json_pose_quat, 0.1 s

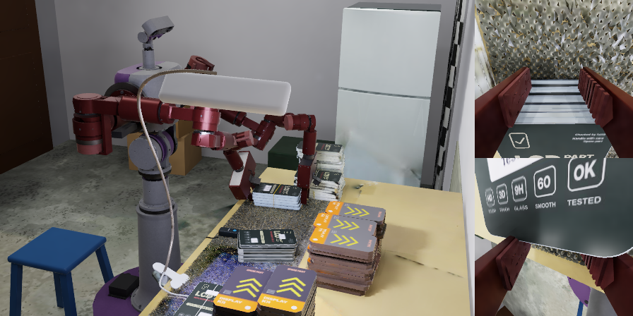R 355 113 34, 15 55 -82, 6 -84 -55, 44. L 553 133 38, -3 0 -100, 7 -100 -1, 44. Camera 949 -1674 865, -32 88 -34, 94 35 0
{"right": {"position": [0.355, 0.113, 0.034], "rotation": [0.287, -0.954, -0.009, -0.083], "gripper": 0.044}, "left": {"position": [0.553, 0.133, 0.038], "rotation": [0.003, -0.999, -0.037, 0.016], "gripper": 0.044}}

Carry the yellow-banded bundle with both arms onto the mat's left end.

{"right": {"position": [0.358, 0.112, 0.033], "rotation": [0.285, -0.955, -0.006, -0.085]}, "left": {"position": [0.551, 0.133, 0.035], "rotation": [0.002, -0.999, -0.036, 0.019]}}
